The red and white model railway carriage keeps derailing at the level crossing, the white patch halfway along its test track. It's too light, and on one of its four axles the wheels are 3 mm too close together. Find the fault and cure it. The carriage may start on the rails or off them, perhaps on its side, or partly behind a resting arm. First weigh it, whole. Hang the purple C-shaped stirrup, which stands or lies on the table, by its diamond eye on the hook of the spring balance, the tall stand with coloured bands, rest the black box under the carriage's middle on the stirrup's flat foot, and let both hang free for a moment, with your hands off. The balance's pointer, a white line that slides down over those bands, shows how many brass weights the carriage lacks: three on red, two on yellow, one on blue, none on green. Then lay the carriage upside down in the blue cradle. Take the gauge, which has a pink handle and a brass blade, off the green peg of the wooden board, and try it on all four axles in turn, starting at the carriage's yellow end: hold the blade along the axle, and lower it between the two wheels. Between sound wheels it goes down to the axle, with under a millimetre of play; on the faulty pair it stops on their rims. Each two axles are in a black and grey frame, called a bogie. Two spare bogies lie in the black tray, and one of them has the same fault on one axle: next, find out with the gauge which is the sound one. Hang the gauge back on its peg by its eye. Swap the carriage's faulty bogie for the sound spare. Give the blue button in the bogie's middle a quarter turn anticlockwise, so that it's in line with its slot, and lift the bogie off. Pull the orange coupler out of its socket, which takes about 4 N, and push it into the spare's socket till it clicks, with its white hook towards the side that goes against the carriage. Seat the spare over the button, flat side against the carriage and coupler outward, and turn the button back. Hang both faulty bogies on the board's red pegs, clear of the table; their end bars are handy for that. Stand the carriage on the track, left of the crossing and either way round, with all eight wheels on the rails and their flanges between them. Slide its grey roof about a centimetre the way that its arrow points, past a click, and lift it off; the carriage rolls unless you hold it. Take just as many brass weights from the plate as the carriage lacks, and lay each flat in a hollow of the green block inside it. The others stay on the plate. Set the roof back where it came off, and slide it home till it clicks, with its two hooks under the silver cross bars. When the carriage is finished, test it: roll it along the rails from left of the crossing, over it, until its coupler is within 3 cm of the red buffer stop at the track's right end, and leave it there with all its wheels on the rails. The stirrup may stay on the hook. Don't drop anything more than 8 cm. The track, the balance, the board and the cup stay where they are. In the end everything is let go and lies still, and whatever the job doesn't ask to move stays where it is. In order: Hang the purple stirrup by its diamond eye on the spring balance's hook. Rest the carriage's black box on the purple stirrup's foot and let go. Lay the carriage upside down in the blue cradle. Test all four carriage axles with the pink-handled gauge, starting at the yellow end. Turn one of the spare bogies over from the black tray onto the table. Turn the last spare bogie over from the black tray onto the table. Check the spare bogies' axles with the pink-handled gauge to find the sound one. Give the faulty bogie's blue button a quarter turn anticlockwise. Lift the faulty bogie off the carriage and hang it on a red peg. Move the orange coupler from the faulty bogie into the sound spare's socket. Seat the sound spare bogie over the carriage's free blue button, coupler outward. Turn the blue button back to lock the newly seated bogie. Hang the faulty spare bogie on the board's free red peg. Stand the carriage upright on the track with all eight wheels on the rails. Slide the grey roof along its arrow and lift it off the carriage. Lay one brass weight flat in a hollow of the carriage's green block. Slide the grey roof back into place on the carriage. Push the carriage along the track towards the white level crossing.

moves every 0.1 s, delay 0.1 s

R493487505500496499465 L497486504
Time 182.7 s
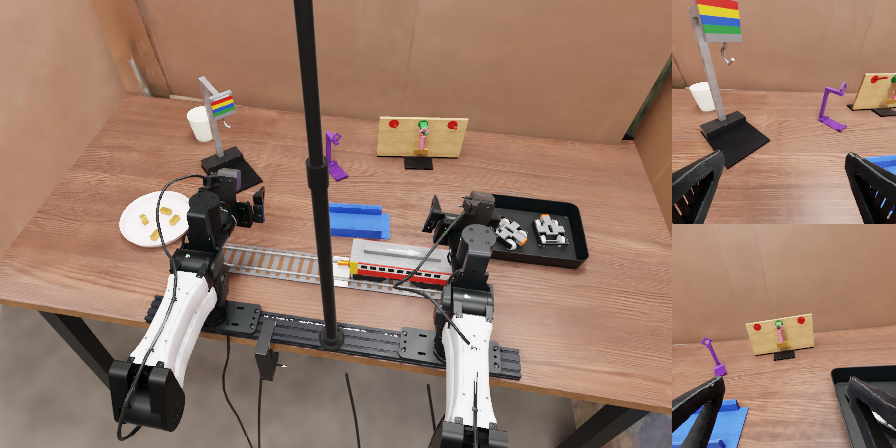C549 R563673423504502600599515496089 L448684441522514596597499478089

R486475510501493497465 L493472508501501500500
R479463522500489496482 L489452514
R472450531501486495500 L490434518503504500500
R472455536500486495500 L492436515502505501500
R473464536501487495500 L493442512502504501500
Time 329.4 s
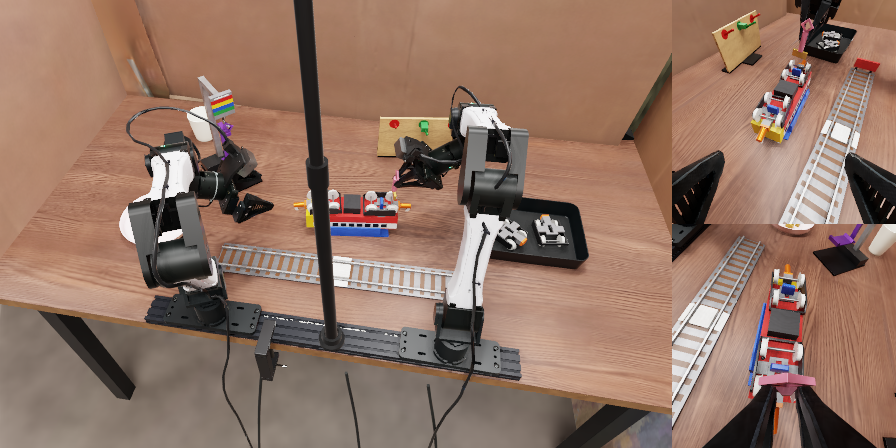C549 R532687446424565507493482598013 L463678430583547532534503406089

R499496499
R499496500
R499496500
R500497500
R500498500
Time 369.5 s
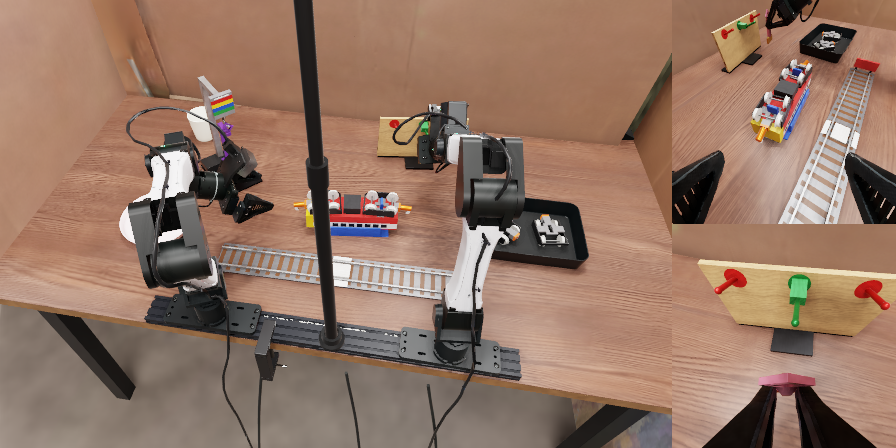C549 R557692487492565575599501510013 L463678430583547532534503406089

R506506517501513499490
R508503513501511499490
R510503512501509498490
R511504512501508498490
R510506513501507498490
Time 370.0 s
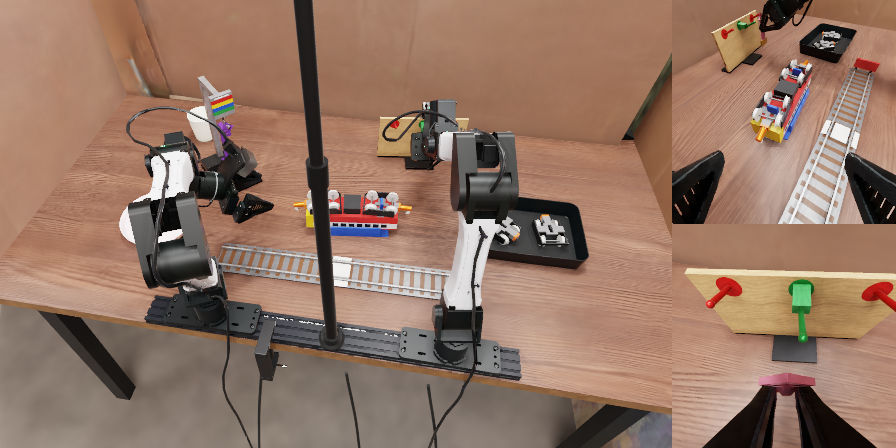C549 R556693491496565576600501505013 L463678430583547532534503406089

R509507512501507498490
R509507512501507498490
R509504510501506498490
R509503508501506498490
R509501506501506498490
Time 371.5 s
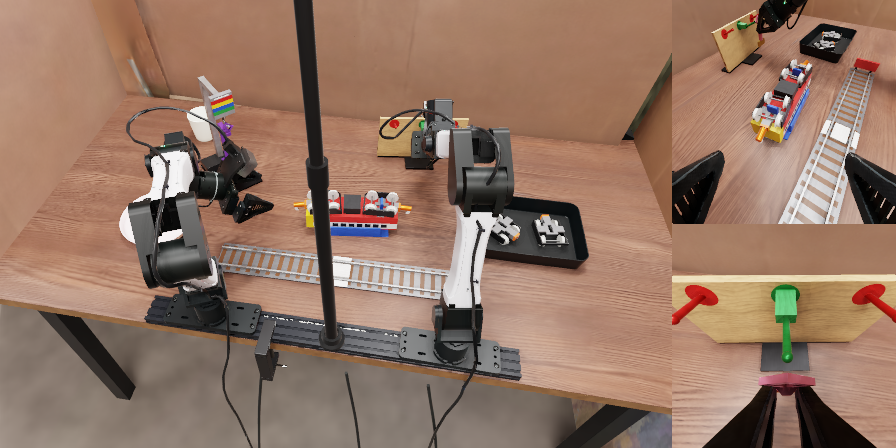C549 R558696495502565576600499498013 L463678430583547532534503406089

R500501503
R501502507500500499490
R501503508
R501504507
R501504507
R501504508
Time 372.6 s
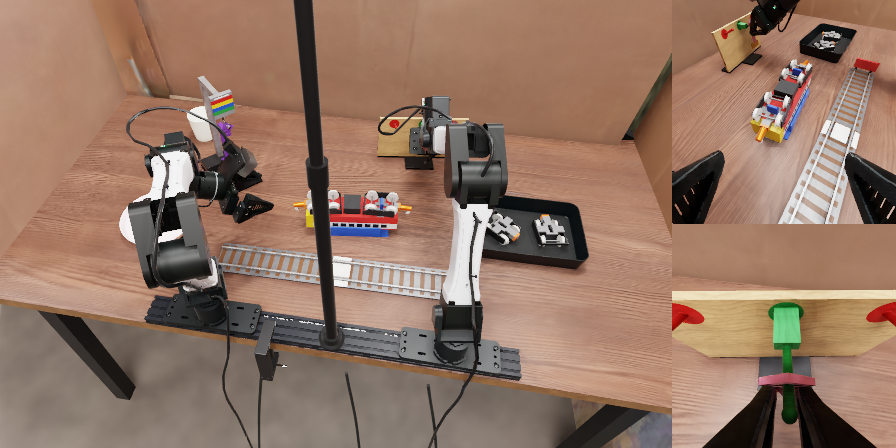C549 R558699503503565576600499497013 L463678430583547532534503406089

R501508508
R501505504
R501502502
R501501500501500499528
R501501500500500499528
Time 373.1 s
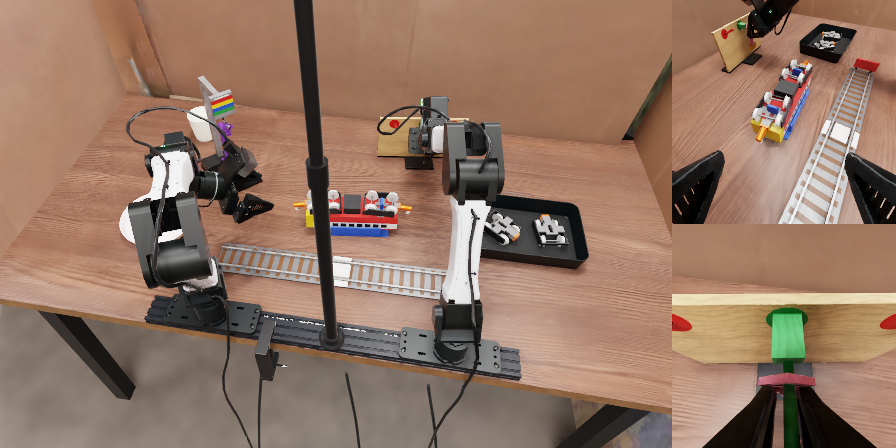C549 R558701506503564577600499497019 L463678430583547532534503406089

R501502499499500499521
R500504498
R500503498
R500502499
R499498493
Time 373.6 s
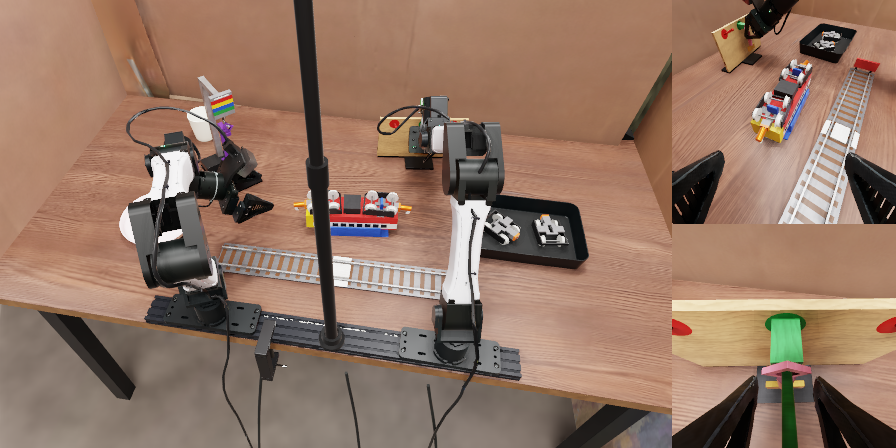C549 R559701506503564577600499497040 L463678430583547532534503406089

R499492487
R499485479
R498478472
R498472473
R498473477
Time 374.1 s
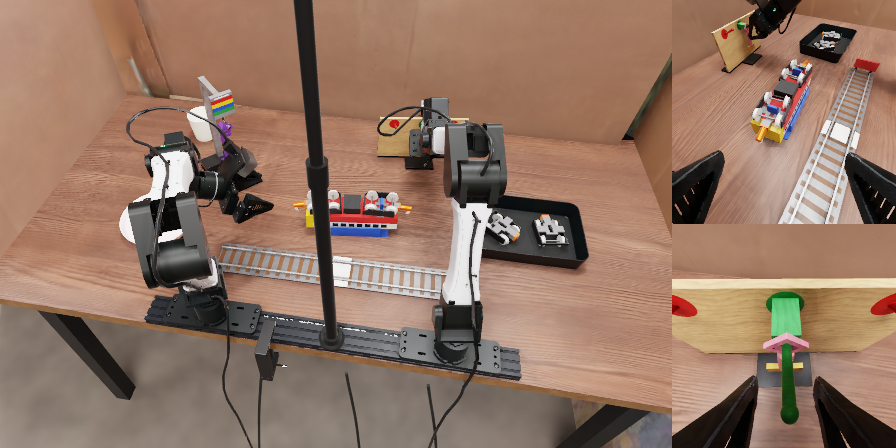C549 R559699501503566575600498497040 L463678430583547532534503406089

R499483483
R500493486
R500498489
R500498490
R500496491
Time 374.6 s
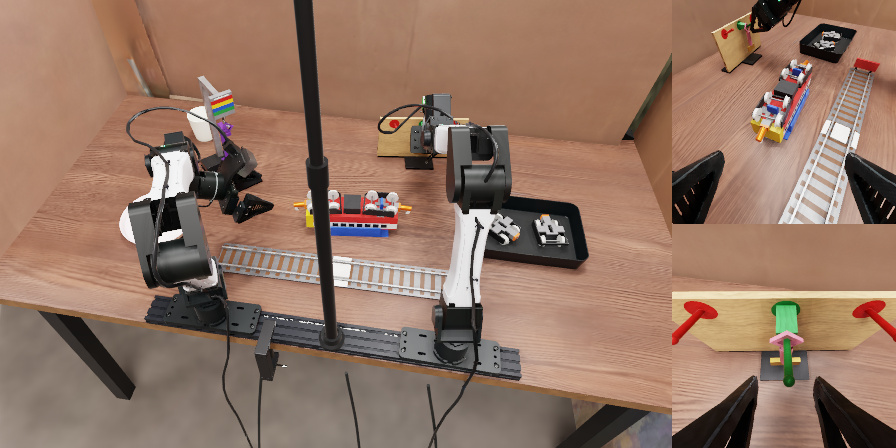C549 R558695498503565576600498497040 L463678430583547532534503406089

R500496491
R500495493
R500495496
R500498498
hold
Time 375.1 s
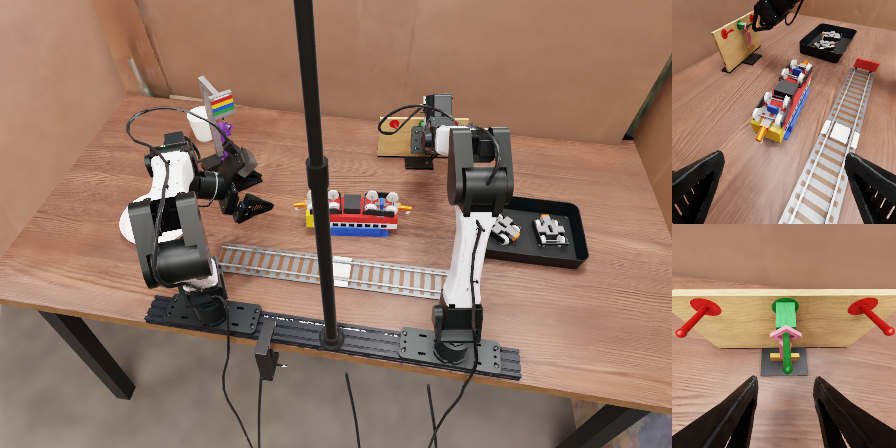C549 R558693496503564576600498497040 L463678430583547532534503406089

hold
hold
hold
hold
R510501491496497500540
R520502483493494499540
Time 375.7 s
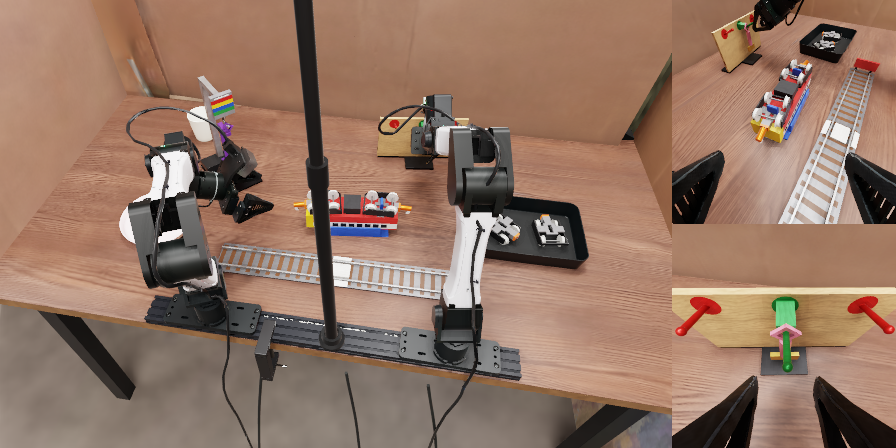C549 R558694495503566575600498497059 L463678430583547532534503406089

R527495477491490497525
R533487477491487496506
R520484487496487497500
R516484491497485497500
R517485487495485496500
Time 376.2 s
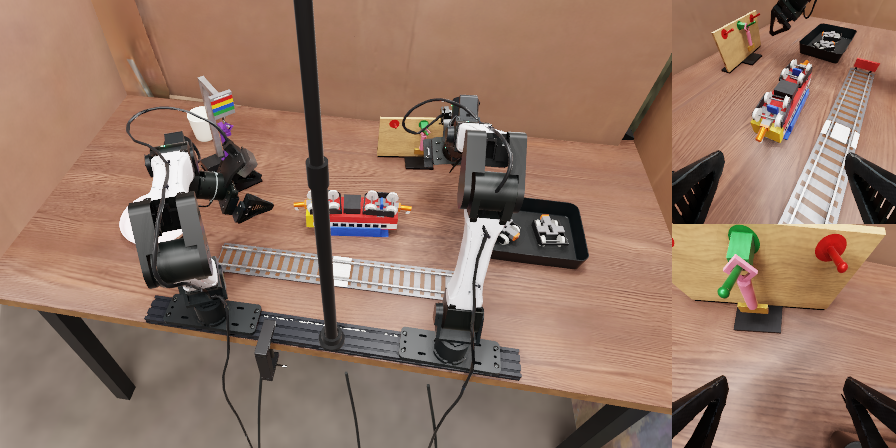C549 R570697483501579561600494507084 L463678430583547532534503406089

R515485488496486497500
R520484488497486496500
R522486485495485496500
R519486488496486496500
R521491489496486496500
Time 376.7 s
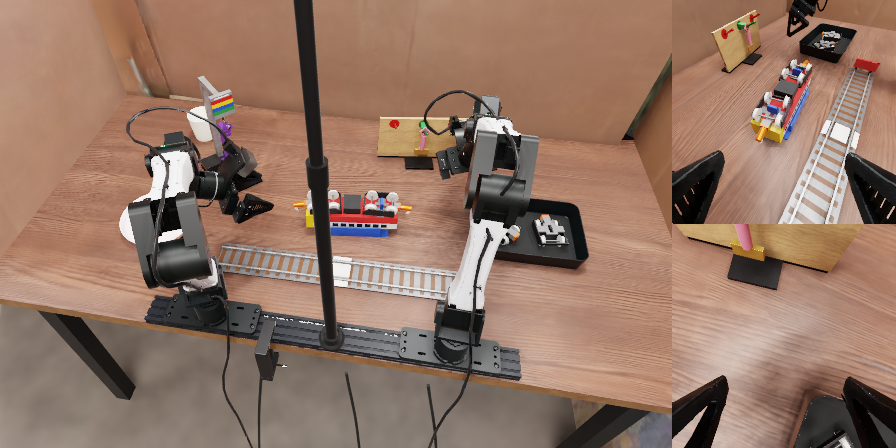C549 R577699471497588547597492521084 L463678430583547532534503406089

R522498487493486497500
R519502489493487498500
R523503488492487497500
R526506484490486496500
R526506484490487496500
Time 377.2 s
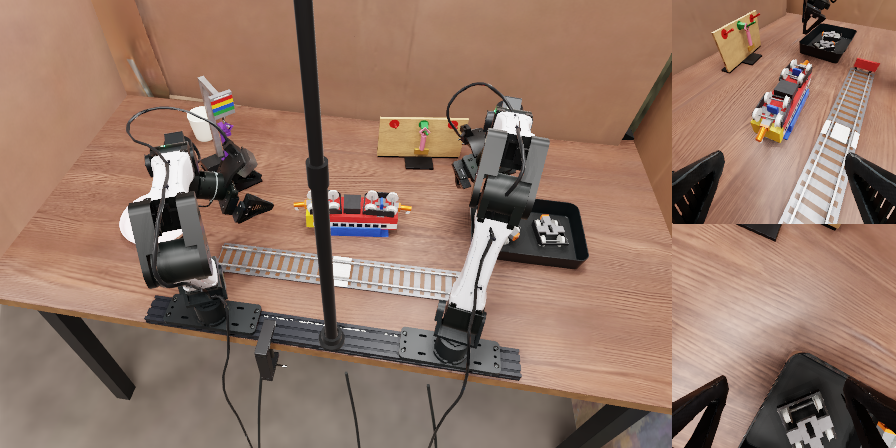C549 R585700459495595530593493537084 L463678430583547532534503406089

R530505483490486495500
R531506480489485494500
R529506483491487495500
R531506481490487495500
R531506480489487495500
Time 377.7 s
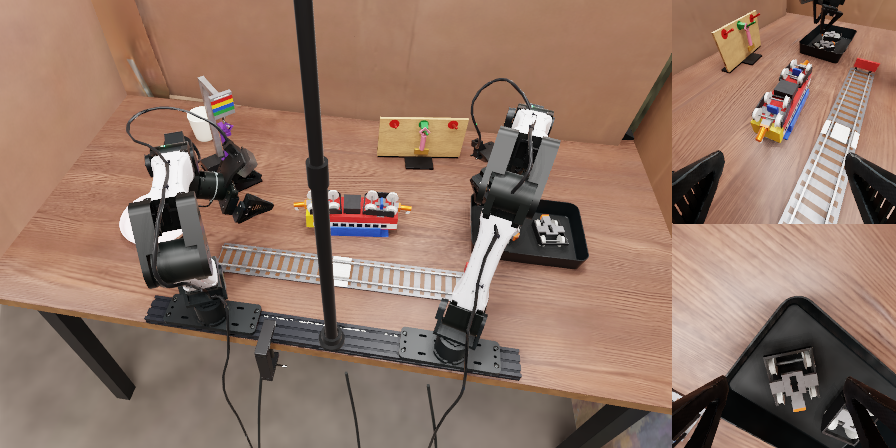C549 R594701448496599513586496551084 L463678430583547532534503406089

R529506483490488495500
R524512486492489496500
R518515490493491497500
R514518490494493498500
R511519489493494500500
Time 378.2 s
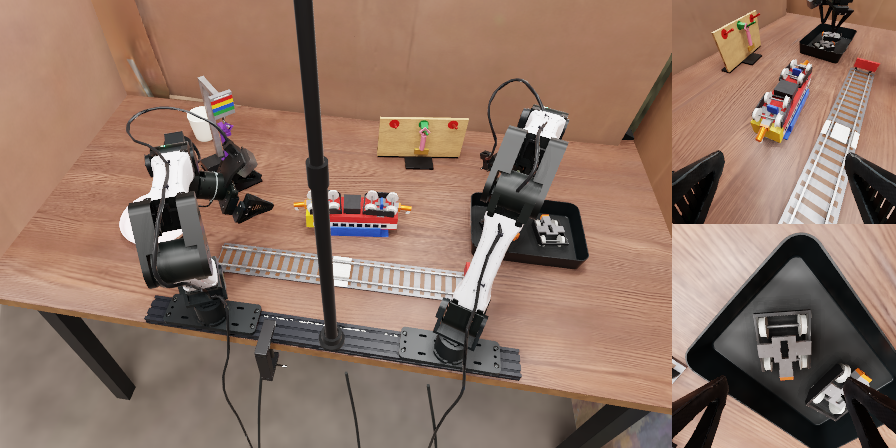C549 R601702442501600505579496561084 L463678430583547532534503406089

R508520488493496501500
R507520489494497501500
R505521492495498502500
R504521495496499501500
R504521498497499501500
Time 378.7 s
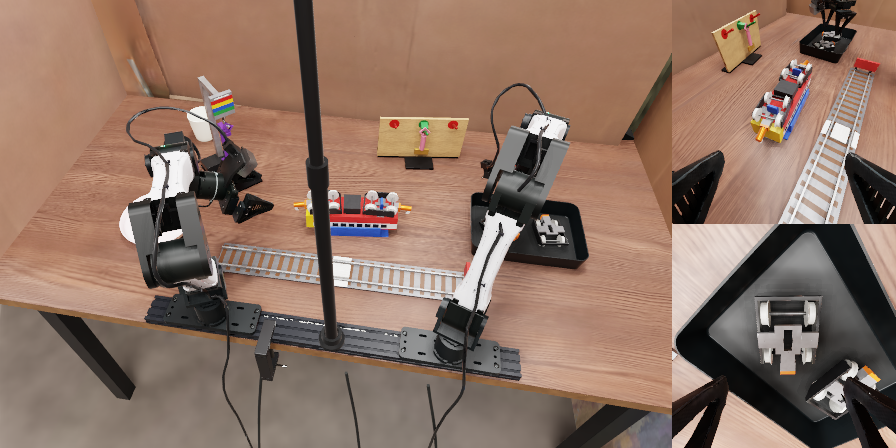C549 R603705439503600500576498565084 L463678430583547532534503406089

R503521497497499502500
R503518498498500502500
R502515498498500503500
R502513498497500503500
R502512498497500503500
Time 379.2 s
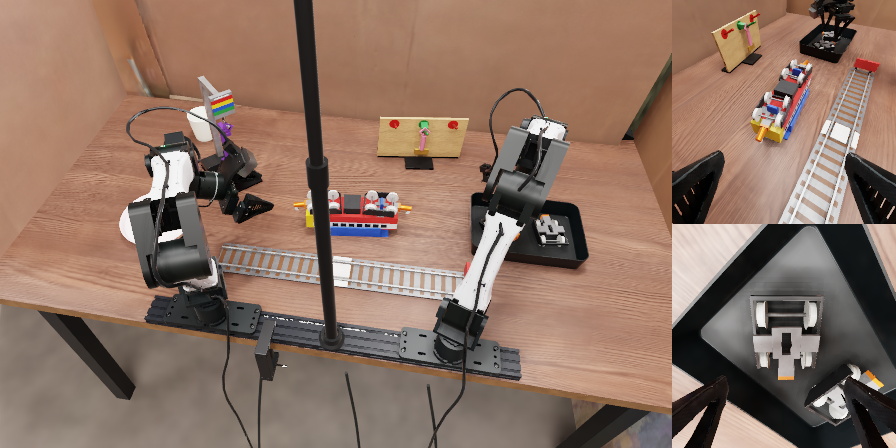C549 R603708438503600501575497566084 L463678430583547532534503406089

R502512498497501502500
R502511498498501502500
R502509499
R502505499
R501503500
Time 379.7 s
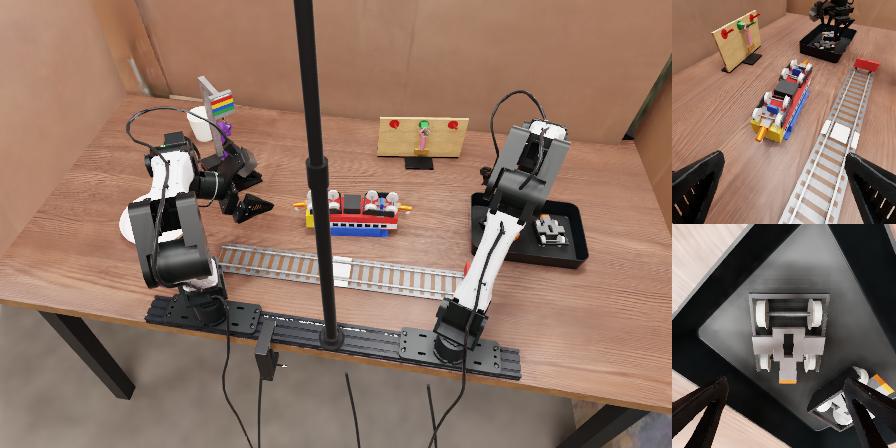C549 R604710438502600498575500566084 L463678430583547532534503406089

hold
hold
hold
hold
R499508500
R499515501501500502500
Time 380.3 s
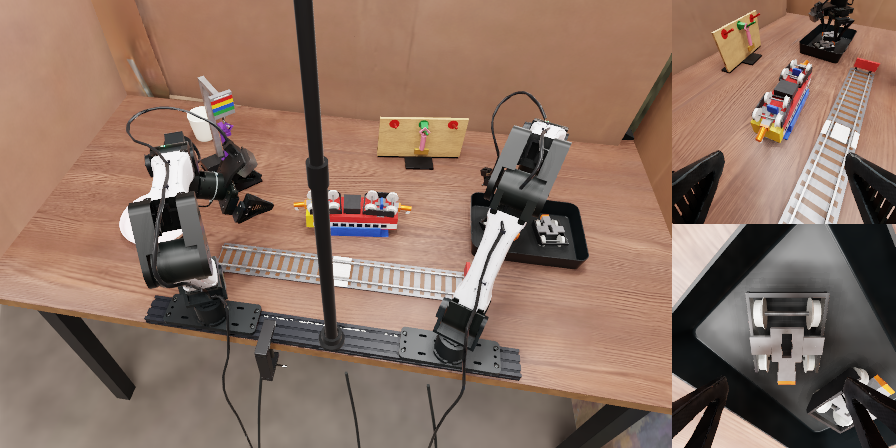C549 R604711438503600499575499566084 L463678430583547532534503406089

R498520499
R498520499
R497516499
R497512500
R497510500
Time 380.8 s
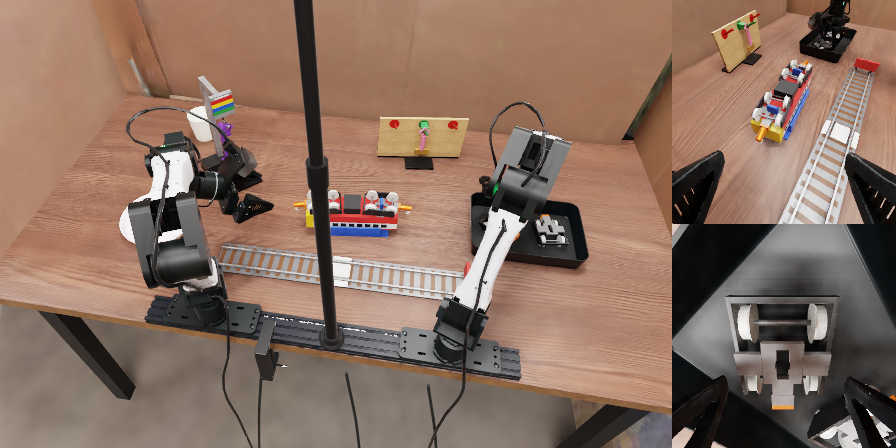C549 R605718438502600499575499566084 L463678430583547532534503406089

R498509500
R498508499
R498508499
R498509500
R497507500
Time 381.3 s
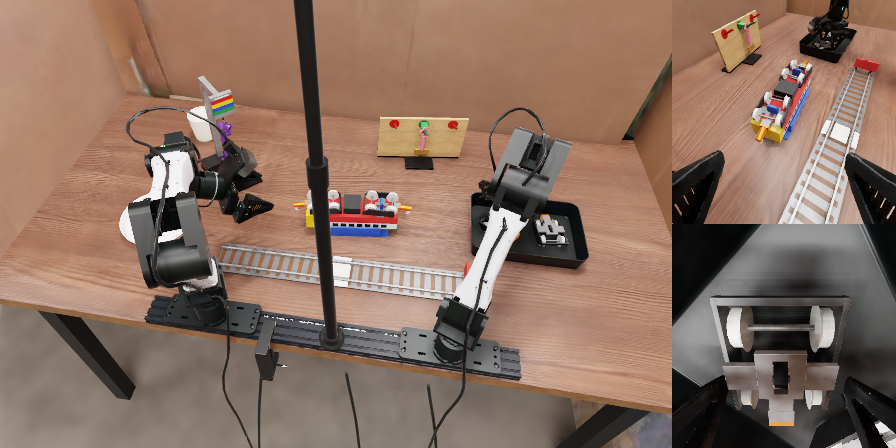C549 R606722438502600499575499566084 L463678430583547532534503406089

R497504499
R497501500
R497500501
R497500501
R497500501
R497500500
hold
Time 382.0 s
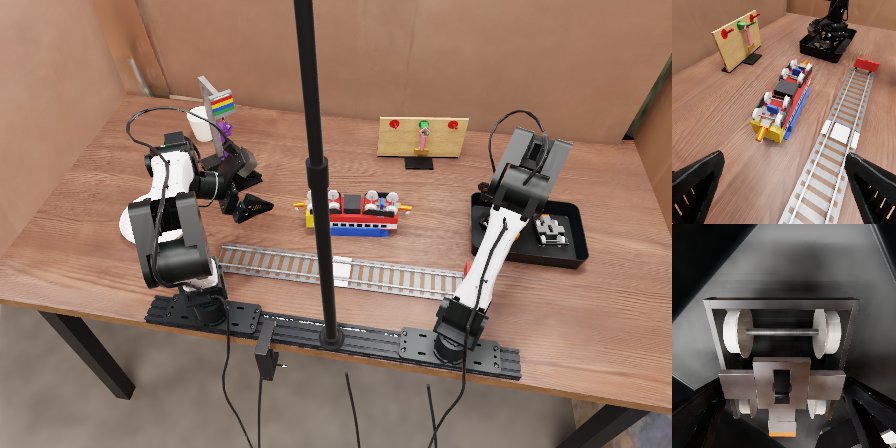C549 R605723438501600499575500566084 L463678430583547532534503406089

hold
hold
R500500500501500499460 L507494507496499498495
R500499500501500499460 L514488514492499497495
R501484504502500499460 L518487518486497495500
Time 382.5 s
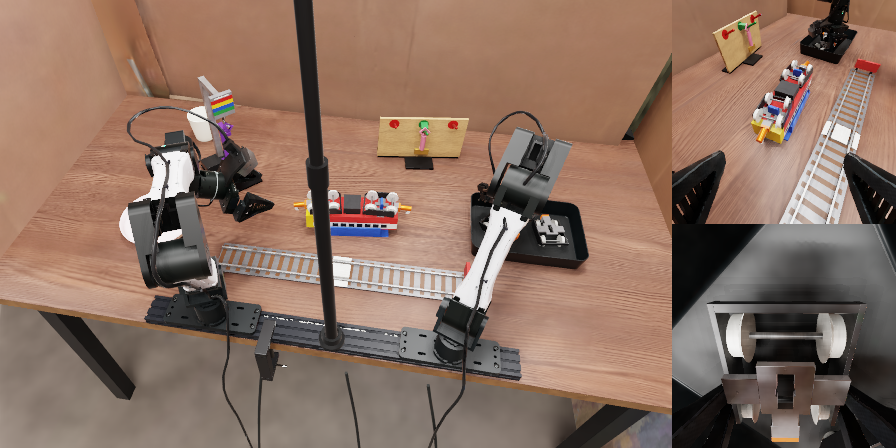C549 R605723438500600499575500566065 L464677431583546531534502406086

R501469508503499498460 L517489520481494495500
R502462512505499496460 L514493517481493495500
R507450517508499495460 L515493519478493495500
R507442515508499495490 L518492521477493494500
R499440518511496496490 L520491524476492494500
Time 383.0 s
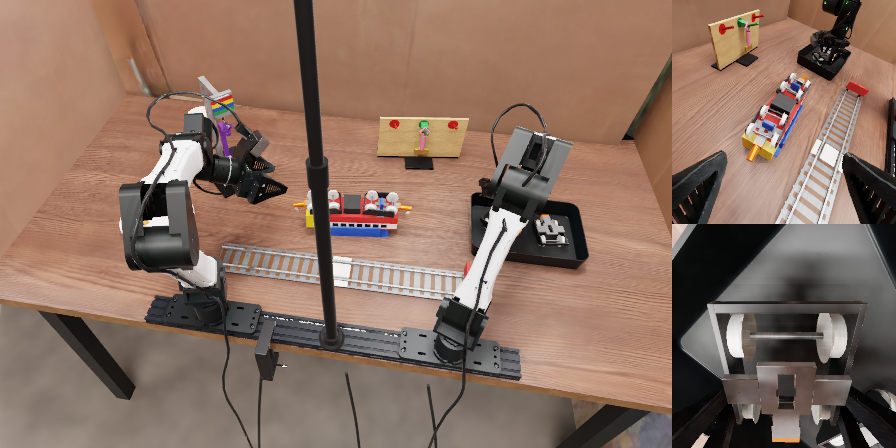C549 R604715437499600497575503566064 L472674439586545523537477410085

R492442523514493497490 L520492523475492494500
R491454521512493498490 L514493518481493496500
R480466525515489501490 L516492518480494495500
R470476526517486503490 L520489520480495493500
R462475529520483505490 L523488523477494493500
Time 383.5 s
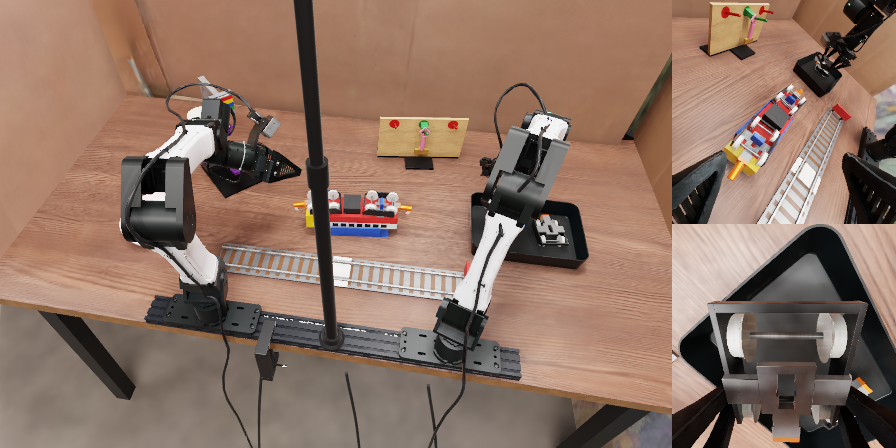C549 R600703443498600510570494572064 L478673446588544517540451423085

R457475529520482506490 L523489522475494492500
R469479521515487505490 L517490516482495494500
R469479521515487505490 L517490516482496494500
R467477524518486505490 L519489518481496494500
R472479519515488504490 L516490516486497495500
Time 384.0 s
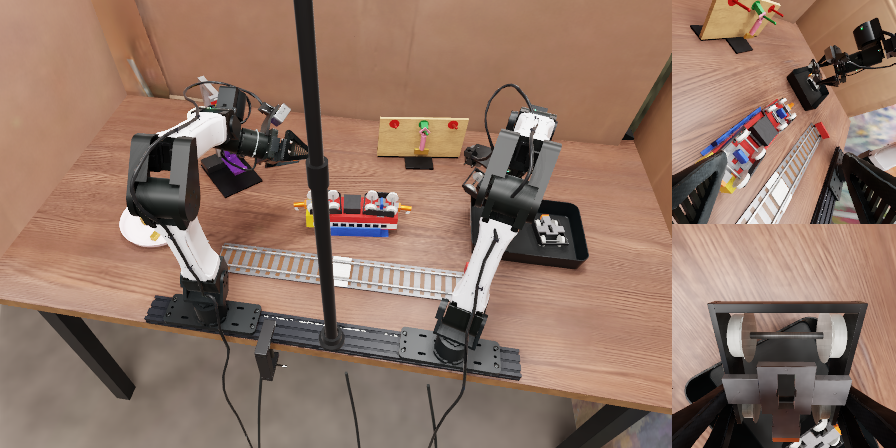C549 R588698452488595528557483581064 L485672453591541511539429442085

R467476519516487505490 L517490516483496495500
R465475523518485506490 L520489519481496494500
R470478518514488505490 L517490516486497495500
R467476519515487505490 L518491516483496494500
R465474522518485505490 L520490518481496494500
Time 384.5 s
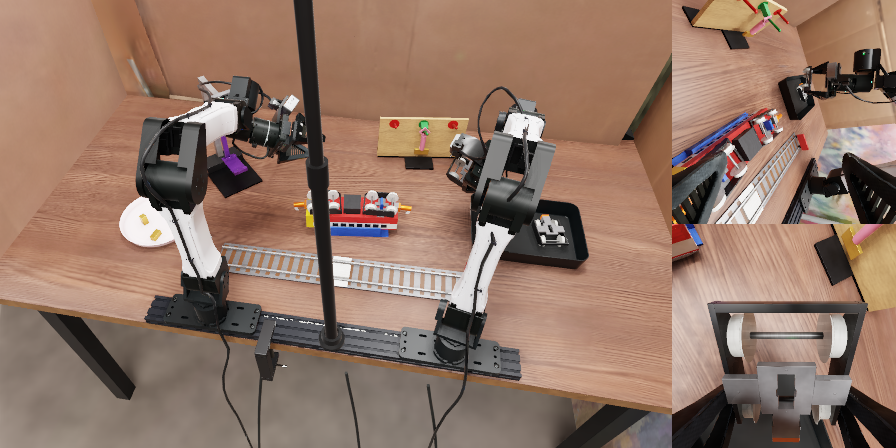C549 R579694458478589540547474584064 L490670459592538508537417459085

R470476518515488504490 L517491515485497495500
R467481518514487506490 L518492515482497495500
R465486522515485507490 L520490518481496494500
R459483525518483508490 L524489523478496493500
R455481525518482509490 L525490522475495493500
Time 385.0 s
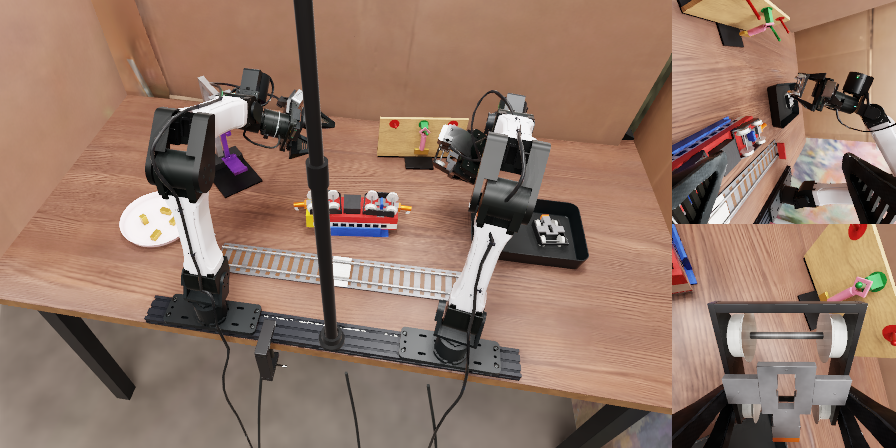C549 R569689468467578553535458584064 L497669466595532505533408480085

R465487515511486507490 L518492515480496495500
R468484515511487507490 L517492513480496495500
R471479521514487506490 L518491516481496495500
R474478520513488505490 L518492515483497495500
R468478521514487505490 L519493515480497495500
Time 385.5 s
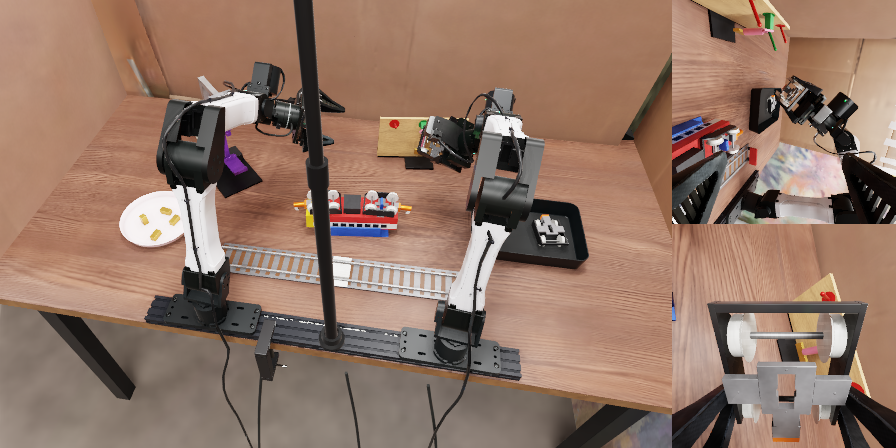C549 R558684475453565560525445580064 L503667473597526504526403504085

R465473526518485506490 L521492518479496495500
R469475521515487505490 L517493515483497496500
R467476520514486506490 L518495516481496496500
R467473523515486507490 L518495518481495496500
R469474521514487506490 L518495517483495497500
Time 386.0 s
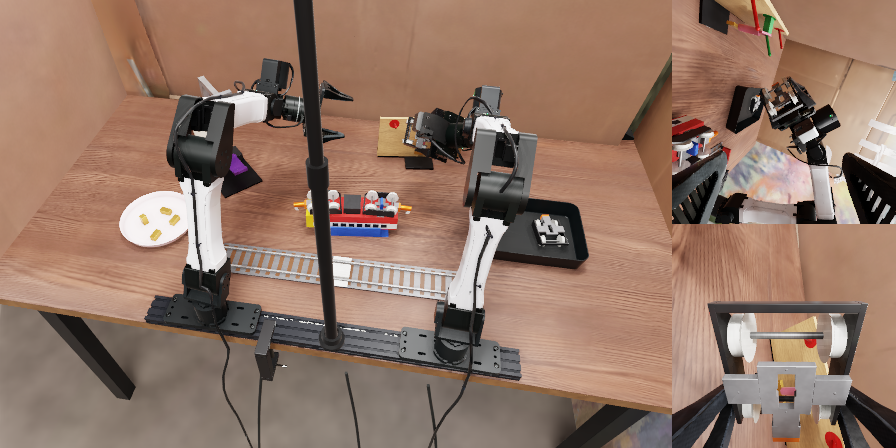C549 R547679484439549562516431570064 L509665480598519504517406528085

R470476517512487506490 L519497515483496497500
R473477515512489505490 L519496515485496497500
R475477515512489505490 L519497514486496497500
R477479512510490505490 L517499513488496498500
R482481509507492504490 L513499511491496499500
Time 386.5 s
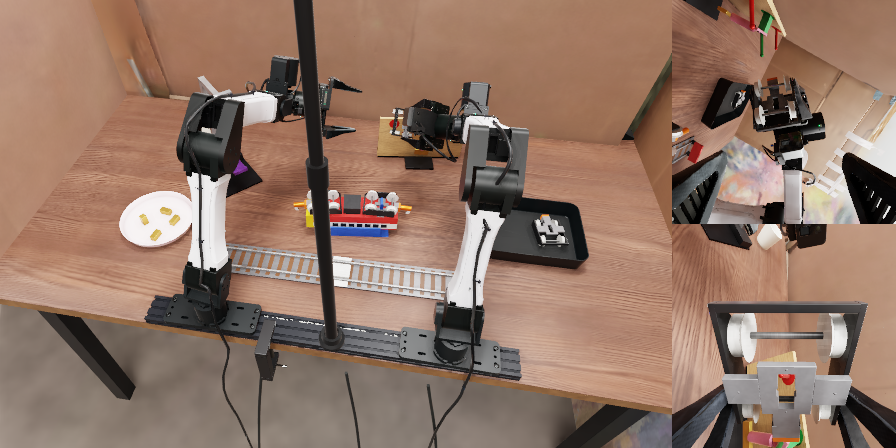C549 R539676489429537560511422562064 L515664484599515503512412545085

R484482508506494503490 L513499509494497500500
R485481508507494503490 L513499508497497500500
R485481509507494503490 L514499508
R485483509506494503490 L514500507
R485483509506495503490 L514500508500497500500
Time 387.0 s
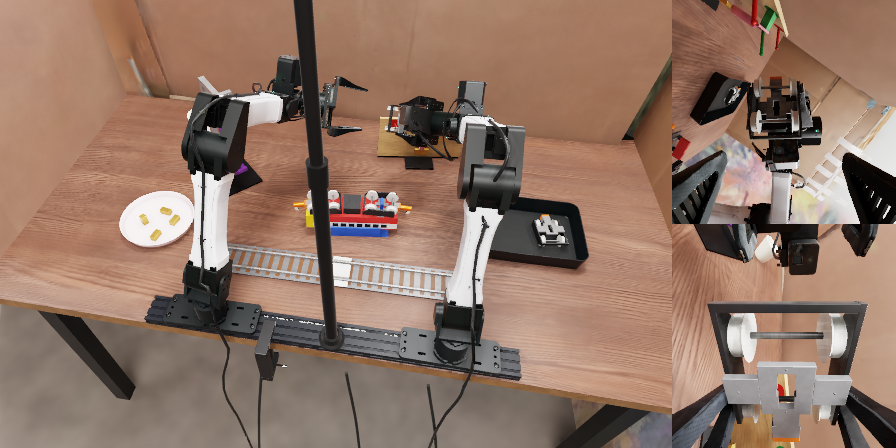C549 R536674491425532558510419557064 L518664485599515504511415552085

R486484507505495502490 L512500507
R489485506503497502490 L509499507
R491485505503497502490 L507499507
R493486505502498502490 L506499507
R493486505502498502490 L506499507
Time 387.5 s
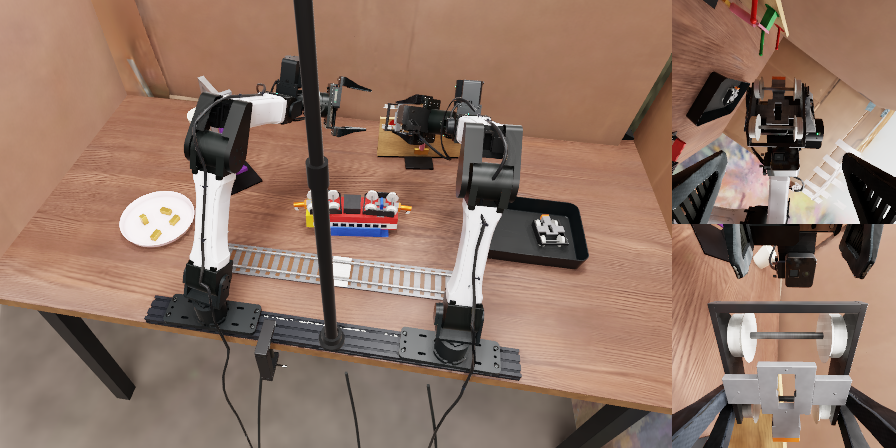C549 R534673491423530557509417556064 L520664485599515504510416553085

R493486505502498501490 L506499507
R494489503 L504500505
R496494501 L502500503
L501499502
hold
